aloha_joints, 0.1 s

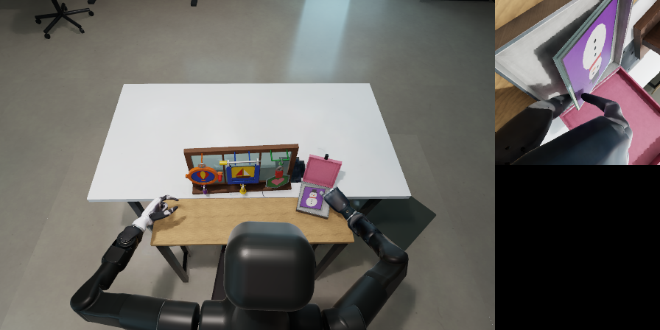R joints -48 -51 82 36 -37 0 -51, 552 -293 36, 69 23 -68, 36 71 61, 10, tips 1 95 166, 1 130 179, -12 97 120, -32 101 120, -51 103 118. L joints -14 69 -31 3 -63 -9 -10, 424 324 154, 14 -99 -1, 98 14 -12, 25, tips -13 110 155, -14 160 161, 5 116 106, 20 117 104, 41 119 104. Camera -81 41 1200, 56 1 -83, 3 -100 1
[-0.248, 1.202, -0.538, 0.051, -1.108, -0.155, -0.169, 0.28, -0.013, 0.110, 0.155, -0.014, 0.160, 0.161, 0.005, 0.116, 0.106, 0.020, 0.117, 0.104, 0.041, 0.119, 0.104, -0.843, -0.884, 1.429, 0.624, -0.653, 0.004, -0.884, 0.12, 0.001, 0.095, 0.166, 0.001, 0.130, 0.179, -0.012, 0.097, 0.120, -0.032, 0.101, 0.120, -0.051, 0.103, 0.118]

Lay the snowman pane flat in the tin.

[-0.248, 1.202, -0.538, 0.051, -1.108, -0.155, -0.169, 0.35, -0.013, 0.111, 0.155, -0.014, 0.159, 0.161, 0.005, 0.116, 0.106, 0.020, 0.117, 0.104, 0.041, 0.119, 0.104, -0.837, -0.922, 1.429, 0.602, -0.651, -0.007, -0.894, 0.17, 0.001, 0.095, 0.166, 0.001, 0.130, 0.179, -0.012, 0.097, 0.120, -0.032, 0.101, 0.120, -0.051, 0.103, 0.118]
